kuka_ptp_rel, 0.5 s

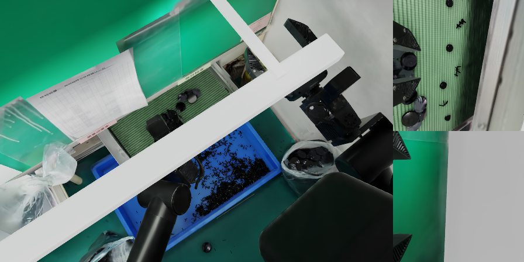R joints 24 -6 -3 -161 -5 32 0, 438 -223 609, 99 6 14, 5 -100 5, 103. L joints -27 23 -58 -92 65 12 46, 531 3 209, 78 -20 -60, -8 -97 21, 42. Camera 172 120 1214, 25 -17 -95, -56 -83 0

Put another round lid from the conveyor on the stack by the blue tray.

L: PTP_REL {A1 -0.47, A2 -0.89, A3 -0.19, A4 2.84, A5 -0.41, A6 -0.63, A7 -1.59}
L: GRIP(24.9)
